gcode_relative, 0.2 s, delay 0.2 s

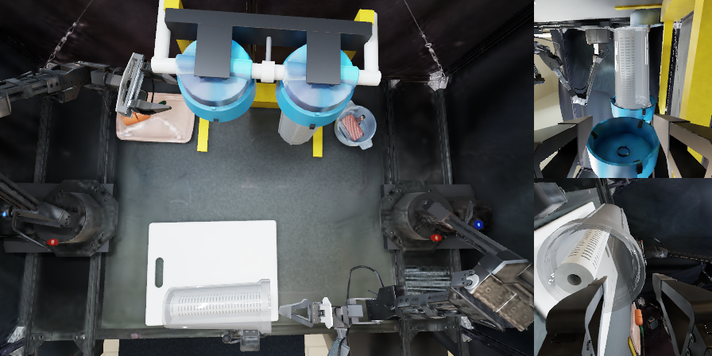R -226 -76 122, -2 99 -11, 23 11 97, 45. L 291 196 181, -22 -98 0, 98 -22 1, 60. Camera -7 0 856, 14 -5 -99, -1 -100 5

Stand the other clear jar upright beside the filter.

T1 G91 G1 X-0.8 Y11.4 Z1.2 A0.2 B-2.5 C0.1 S45.7
T2 G91 G1 X0.0 Y0.0 Z0.0 A0.0 B0.0 C0.0 S61.2
